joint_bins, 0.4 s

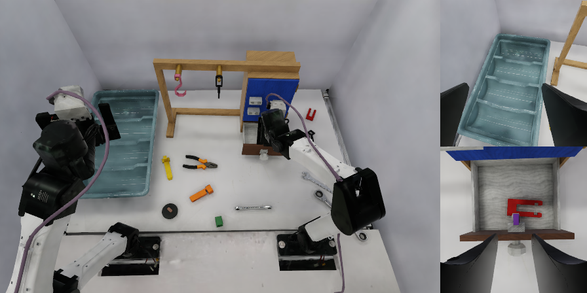R joints 24 85 59 -20 19 20, 371 -190 146, 74 -3 -67, -6 -100 -2, 42. L joints -21 47 81 -45 -36 -1, 232 330 436, 95 28 -15, 27 -96 -8, 93. Camera -167 10 942, 53 -2 -85, -2 -100 1

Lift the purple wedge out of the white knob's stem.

128 129 129 127 130 128 116 128 128 128 128 128 128 255
